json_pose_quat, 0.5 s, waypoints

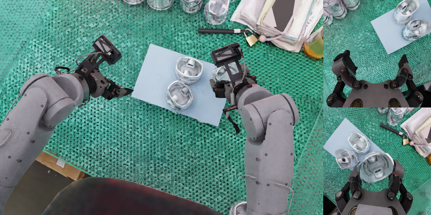R 505 -74 157, 47 40 -79, 64 -76 0, 79. L 415 212 151, 60 -31 -74, -45 -89 1, 120. Camera 203 3 1075, 18 6 -98, 34 -94 0
{"right": {"position": [0.505, -0.074, 0.157], "rotation": [0.112, -0.889, -0.324, -0.303], "gripper": 0.079}, "left": {"position": [0.415, 0.212, 0.151], "rotation": [0.087, 0.908, -0.213, 0.349], "gripper": 0.120}}

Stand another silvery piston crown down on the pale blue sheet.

{"right": {"position": [0.506, -0.074, 0.158], "rotation": [0.113, -0.889, -0.323, -0.305], "gripper": 0.040}, "left": {"position": [0.414, 0.255, 0.153], "rotation": [0.076, 0.911, -0.199, 0.354], "gripper": 0.121}}
